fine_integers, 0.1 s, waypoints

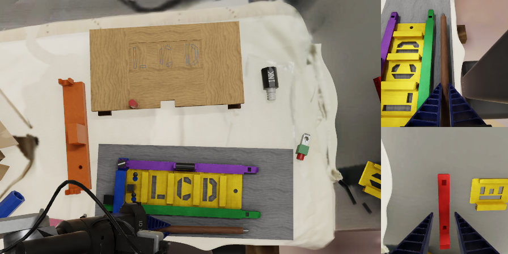R 424 -459 46, 14 0 -99, 27 -96 4, 40. L 159 32 19, -1 -74 -68, -100 1 0, 14. Camera 304 1 749, 10 -3 -100, 0 -100 3
42380,-45897,4644,30840,4246,2229,3984,15893,3191,1929,17186,-17446,7539,1381

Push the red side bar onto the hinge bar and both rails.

42411,-45981,3280,30743,3956,2112,4000,15854,3141,1958,17301,-17359,7576,0
